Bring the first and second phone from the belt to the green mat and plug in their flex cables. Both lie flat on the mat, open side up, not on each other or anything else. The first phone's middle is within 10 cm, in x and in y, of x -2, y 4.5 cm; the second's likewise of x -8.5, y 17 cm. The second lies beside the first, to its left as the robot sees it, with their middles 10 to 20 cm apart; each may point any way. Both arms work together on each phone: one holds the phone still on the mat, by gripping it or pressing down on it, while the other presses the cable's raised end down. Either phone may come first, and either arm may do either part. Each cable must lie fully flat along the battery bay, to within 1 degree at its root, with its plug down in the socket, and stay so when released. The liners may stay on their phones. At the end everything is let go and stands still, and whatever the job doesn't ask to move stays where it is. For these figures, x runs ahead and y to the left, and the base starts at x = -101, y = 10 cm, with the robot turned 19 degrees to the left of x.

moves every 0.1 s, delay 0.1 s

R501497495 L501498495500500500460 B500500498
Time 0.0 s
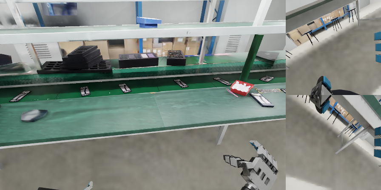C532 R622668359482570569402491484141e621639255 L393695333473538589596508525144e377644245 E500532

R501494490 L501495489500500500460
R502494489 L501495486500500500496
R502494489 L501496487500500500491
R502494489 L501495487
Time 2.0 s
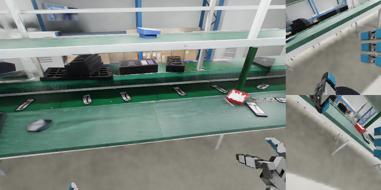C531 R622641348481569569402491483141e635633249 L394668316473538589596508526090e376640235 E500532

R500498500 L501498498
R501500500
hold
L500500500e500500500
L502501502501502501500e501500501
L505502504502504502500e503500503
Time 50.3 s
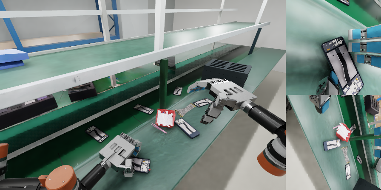C532 R565598371486598516475512404141e655599291 L482661349491599511506489599047e381612301 E500532

L500502500
L500502499
L500502499
L500502500
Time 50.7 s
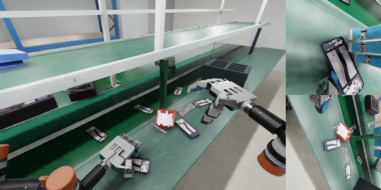C532 R565598371486598516475512404141e655599291 L482661349491599511506489599047e381612301 E500532

L500502500
L500502500
hold
L500500500
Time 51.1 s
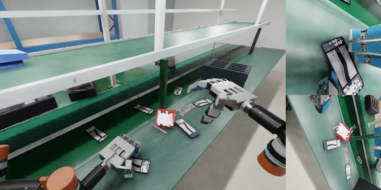C532 R565598371486598516475512404141e655599291 L482662349491599512506489599047e381613301 E500532

hold
L500499500
hold
L500500500
L500501500
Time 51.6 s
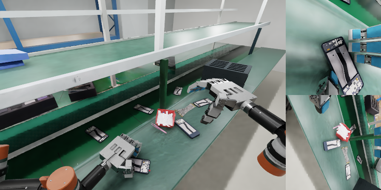C532 R565598371486598516475512404141e655599292 L482662349491599511506489599047e381612301 E500532

hold
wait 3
R498504499499499498500e499500501
R492516497496496495500e496501502
R484529493494493492500e493502504
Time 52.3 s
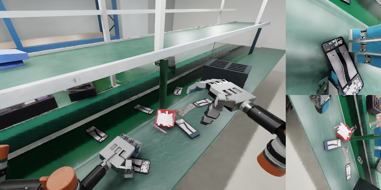C532 R564601370489599512478510403141e653600292 L482662349491599511506489599047e381613301 E500532

R478540487492489489500e490504505
R474548482490486487500e487506505
R470551477490483487500e484506506
R466552471490480487500e483507506
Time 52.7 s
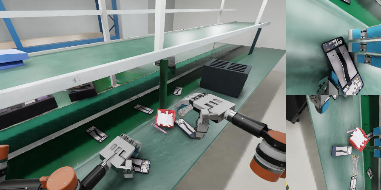C532 R553622362508600498501498400141e648602295 L482662349491599511506489599047e381613301 E500532

R466549468491479489500e481507506
R465543466493478492500e481507505
R465538466495478494500e481507505
R466532466496479496500e481506505
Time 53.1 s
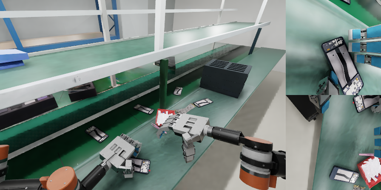C532 R537642348524597494533486407141e640605297 L482662349491599511506489599047e381613301 E500532

R469526469497481498500e482506504
R472520473497485500500e484506503
R476514478498488501500e486504502
R483509485499491502500e491503501
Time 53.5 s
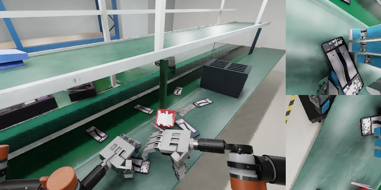C532 R525651337526596497555483418141e634607299 L482662349491599511506489599047e381613301 E500532

R490505491499495501500e495502500
R497502497e498501500
hold
hold
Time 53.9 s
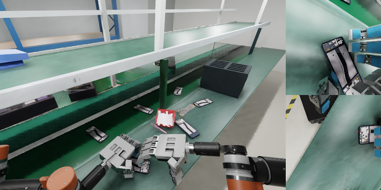C532 R523652334526597498559482421141e632608299 L482662349491599511506489599047e381613301 E500532

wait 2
R500501500
R501501500
R502501500
R502502500
R501502500
R501502500e504494502
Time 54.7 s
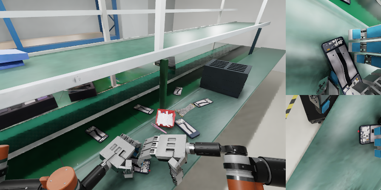C532 R523653334526597497559482421141e632608299 L482662349491599511506489599047e381613301 E500532

R501503500e504494502
R502503501
R500503500
R500502500
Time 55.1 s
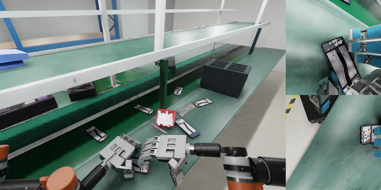C532 R523654334526597497558482421141e633607299 L482662349491599511506489599047e381613301 E500532

R500502500
R500503500
R500503499
R500502499
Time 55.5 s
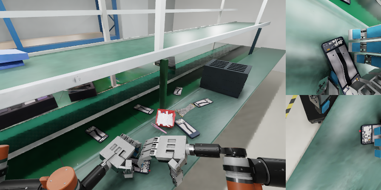C532 R523655334526597497558482421141e632607299 L482662349491599511506489599047e381613301 E500532

R500502500
R500502500
R500502500
R501502500
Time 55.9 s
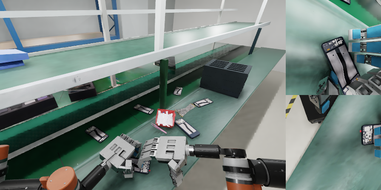C532 R523656334526597497558482421141e632608298 L482662349491599511506489599047e381613301 E500532

R501502500
R500502500
R500503500
R500503500
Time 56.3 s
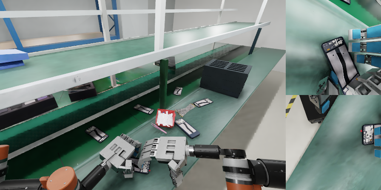C532 R523656334526597497558482421141e632608298 L482662349491599511506489599047e381613301 E500532

R500502500
R500502500
R500500500
hold
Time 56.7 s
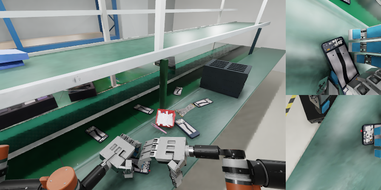C532 R523657334525597497559482421141e632609298 L482662349491599512506489599047e381613301 E500532

hold
hold
R498500500
R496500501
R499494500
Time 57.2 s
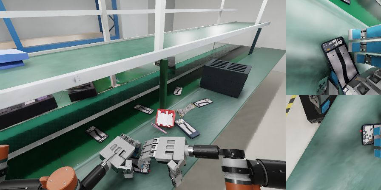C532 R522656335525597497559482421140e632608299 L482662349491599512506489599047e381613301 E500532

R502489499
R515481498
R527474496
R535472495
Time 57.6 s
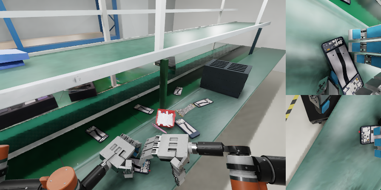C532 R528648333526597497559482421141e638603299 L482662349491599511506489599047e381613301 E500532

R539473494
R523485498
R506497501
hold
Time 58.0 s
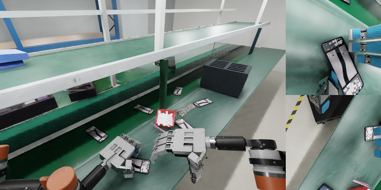C532 R538641332526597497558482421141e648596298 L482662349491599512506489599047e381613301 E500532

hold
L500500500500500500525
L500500500500500500525
L500497500500500500532
L500494500500500500525
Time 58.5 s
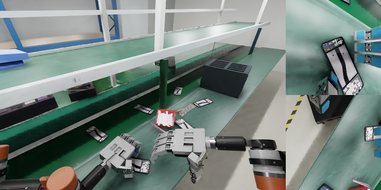C532 R538642332526597497559482421141e648596298 L482662349491599511506489599079e381612301 E500532

L500496501500500500511
hold
hold
hold
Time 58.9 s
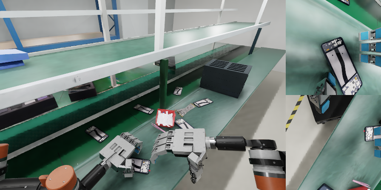C532 R538642332526597497559482421141e648596298 L482661349491599511506489599089e381612301 E500532

L500493500e499500500
L501478500e496500499
L501467500e495500499
L500473500e496500500
L500488500e498500500
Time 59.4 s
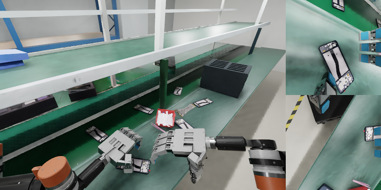C532 R538642332526597497559482421141e648596298 L482650349491599512506489599090e380612301 E500532

L500498500
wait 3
B498502506
B497503512
B495505517
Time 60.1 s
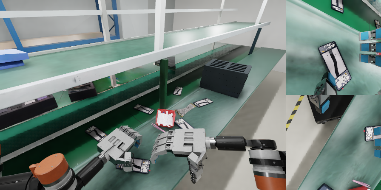C532 R538642332526597498559482421141e647596299 L481649349491599511506489599090e378612300 E500532

B494506520
B493507521
B493507522
B492507522
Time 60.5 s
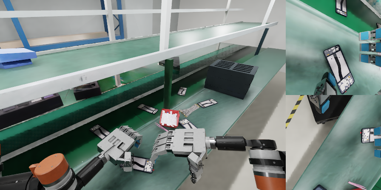C532 R534637329526597498559482421141e644592297 L478645346491599511505489599090e376608297 E500532

B492506522
B492506522
B492506522
B493507523
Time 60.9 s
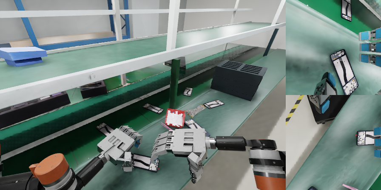C531 R535639329526597498560482422141e645593297 L479647346491599511504489599090e377609297 E500532

B493507523
B493507523
B492507523
B492506523
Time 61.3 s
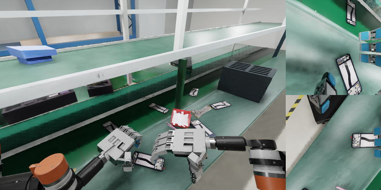C531 R535636329526597498559482421141e645591296 L479644346491599511506489599090e377607298 E500532

B492506522
B492506522
B493507523
B493507523
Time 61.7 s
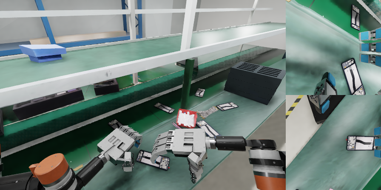C532 R537636325526597498560482422141e648591294 L481644341491599511504489599090e379607291 E500532

B493507523
B492506523
B494505517
B495503511
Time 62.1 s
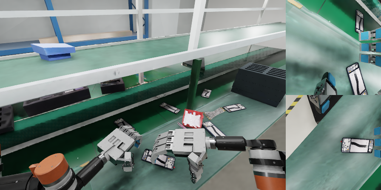C532 R537638329526597497559482421141e647593295 L481646346491599511506489599090e379608299 E500532

B497502507
hold
hold
hold
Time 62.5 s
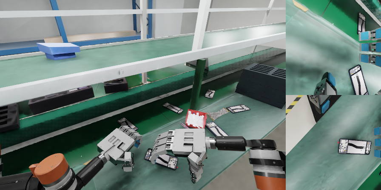C531 R537637330526597497558482421141e646593296 L481645348491599511506489599090e378608300 E500532

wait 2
R506498514501504500500e501504497
R520496542501513501500e503511493
R533496557500519501500e504516490
R530499543499515500500e502513492
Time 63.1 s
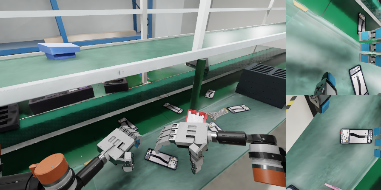C531 R546636346525597494544484412141e647595294 L481645348491599511506489599090e378608300 E500532

R513500517499506500500e501506496
R502500503
hold
hold
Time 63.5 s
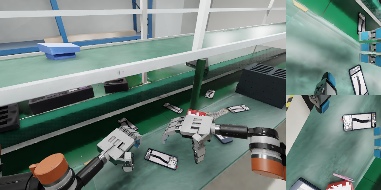C531 R549637350525597492539483410141e647598293 L481645348491599511506489599090e377608300 E500532

hold
L495499506500497500500e499501499
L478498522500490499500e495504497
L455498540500481499500e490507493
L429499552499472499500e487510490
L405501555499464499500e484511488
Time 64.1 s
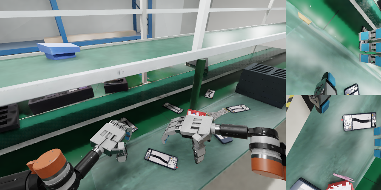C531 R549637350525597492539483410141e647598293 L461644364490599508478490597090e374611297 E500532

L381503550499458499500e482512486
L365505536498456500500e479512484
L352506518498453501500e477511483
L353505497499453501500e477509483
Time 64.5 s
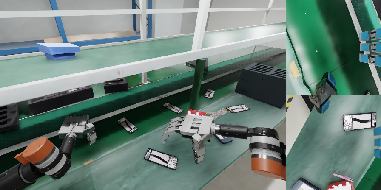C531 R549637350525597492539483410141e647598293 L403646381487599498421491561090e365615291 E500532

L358504479499455501500e477508483
L373501464499458501500e478506484
L393498456500462501500e481504487
L419496458501470501500e485502489
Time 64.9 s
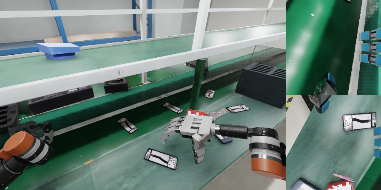C531 R549637350525597492539483410141e647598293 L347646367490599490400490501090e357618285 E500532

L444496466500478501500e489501492
L469498480500488501500e494500496
L490499493501496501500e497500498
L498500499
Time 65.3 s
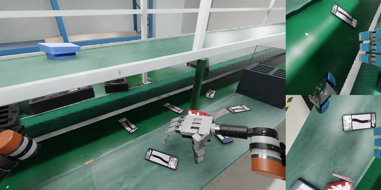C531 R549637350525597492539483410141e647598293 L331645358491599489403489479091e353619282 E500532

hold
hold
hold
L486503489499493499500e497499499
L452512460498476499500e491499495
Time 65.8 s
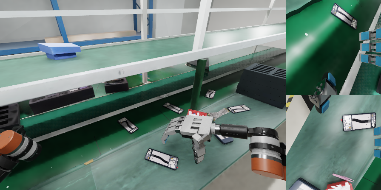C531 R549637350525597492539483410141e647598293 L329646356492599488404489475091e352618281 E500532

L424518428499460499500e484499490
L422516409500453500500e481499487
L440510412500457502500e483498489
L467505442500472502500e488498493
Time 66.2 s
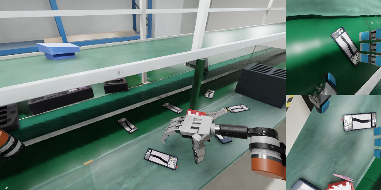C531 R549637350525597492539483410141e647598293 L298653321501599486439489422091e346618278 E500532

L489501479500490500500e495499497
L498500496
hold
hold
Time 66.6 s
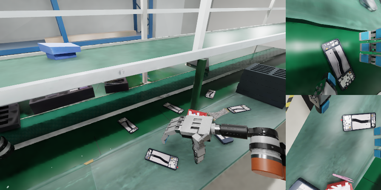C531 R549637350525597492539483410141e647598293 L295653315503599486446489416091e345618277 E500532

hold
L500507499e505504499
L501522495e511512495
L502525492e512513494
L502512495e506506498
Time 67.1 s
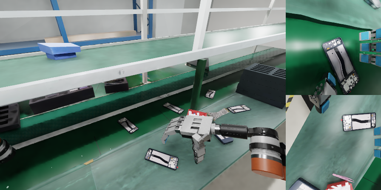C531 R549637350525597492539483410141e647598293 L295660314502599486446490416091e347621275 E500532

L501502499
hold
hold
hold
L500501499499499501490
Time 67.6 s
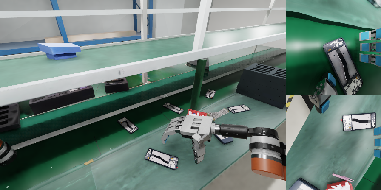C531 R549637350525597492539483410141e647598293 L295660313503599486446489416091e348622275 E500532

L500502499499499501490
hold
L500501500
L500502500
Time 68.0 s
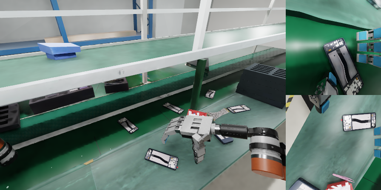C531 R549637350525597492539483410141e647598293 L295661313502599485447488416078e349622275 E500532

Le506505499
L500501500e507506499
L500503500
L500502500
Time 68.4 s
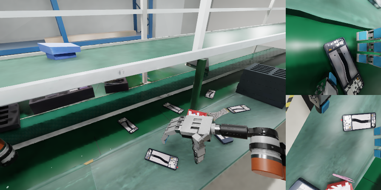C531 R549637350525597492539483410141e647598293 L295662314501599485447488416078e350623275 E500532

L500500500
L500500500
L501499500
hold
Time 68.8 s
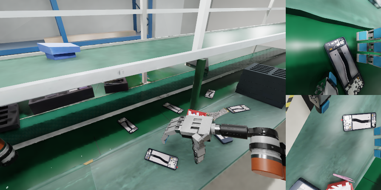C531 R549637350525597492539483410141e647598293 L295662313502599485447488416079e350623275 E500532

L500500499500500500490
L499500498500500500489
hold
L500501500
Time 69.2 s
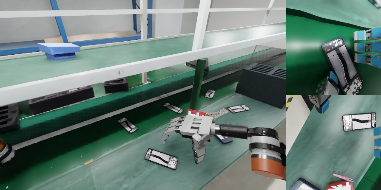C531 R549637350525597492539483410141e647598293 L295662313502599485447488416067e350624275 E500532

L500502500
hold
hold
hold
